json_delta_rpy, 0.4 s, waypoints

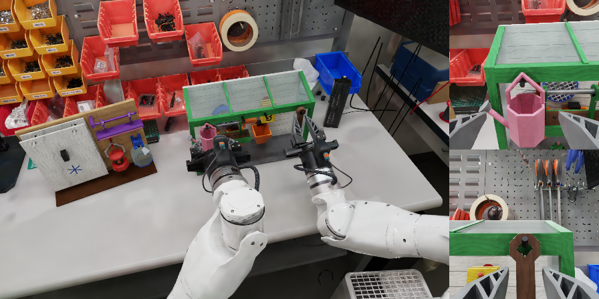R 630 -237 186, 93 12 35, 13 -99 0, 27. L 549 18 211, 96 14 -26, 14 -99 -5, 58. Camera -8 10 774, 69 -3 -73, -8 -100 -3

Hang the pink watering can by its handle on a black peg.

{"right": {"position": {"x": -17.5, "y": -1.7, "z": -5.8}, "rotation": {"roll": 0.1, "pitch": 0.1, "yaw": 0.0}}, "left": {"position": {"x": -0.3, "y": 0.5, "z": 0.2}, "rotation": {"roll": -0.1, "pitch": 0.0, "yaw": 0.1}, "grip": 0.70}}
